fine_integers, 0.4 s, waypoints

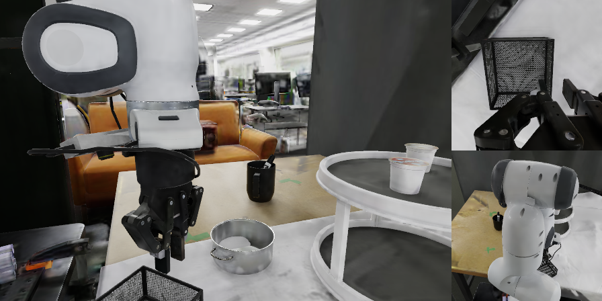R 346 -36 94, 0 0 -100, 72 70 0, 28. Camera 320 -398 331, 28 93 -23, 96 -28 0
34635,-3630,9424,-12232,-28918,-3,2778

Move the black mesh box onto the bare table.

34464,-3218,4672,-12258,-28942,109,2767
